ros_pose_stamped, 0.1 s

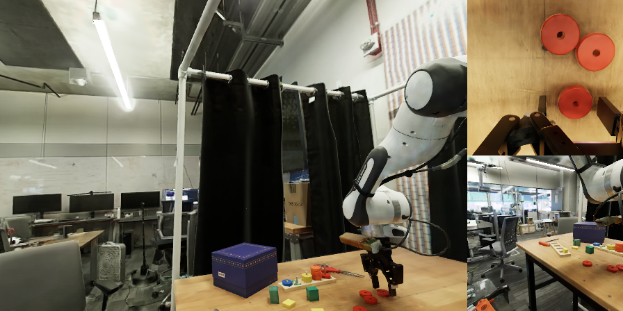R 495 -241 20, 0 0 -100, 99 -15 0, 54. Camera -44 499 369, 91 -40 14, -40 -92 -5
pose: {position: {x: 0.4948, y: -0.2412, z: 0.0197}, orientation: {x: 0.760, y: 0.650, z: 0.003, w: 0.000}}
gripper: {position: 0.0538}

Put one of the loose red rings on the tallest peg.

pose: {position: {x: 0.4986, y: -0.2431, z: 0.0087}, orientation: {x: 0.759, y: 0.651, z: 0.002, w: -0.002}}
gripper: {position: 0.0532}
